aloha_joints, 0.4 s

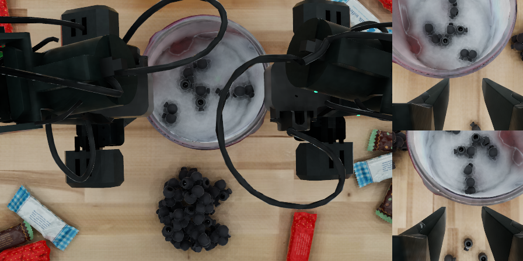R joints -11 89 59 -36 -5 -10, 51 -112 102, -1 42 -91, 100 1 -1, 32. L joints 8 97 67 -35 3 5, 45 75 103, 1 -43 -90, -100 -3 1, 30. Camera 2 -1 713, 2 -1 -100, 0 -100 1
[0.145, 1.693, 1.161, -0.609, 0.053, 0.091, 0.37, -0.195, 1.551, 1.036, -0.625, -0.092, -0.181, 0.41]

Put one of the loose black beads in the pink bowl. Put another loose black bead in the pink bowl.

[0.123, 1.662, 1.116, -0.651, 0.034, 0.050, 0.38, -0.182, 1.517, 0.993, -0.673, -0.072, -0.176, 0.41]
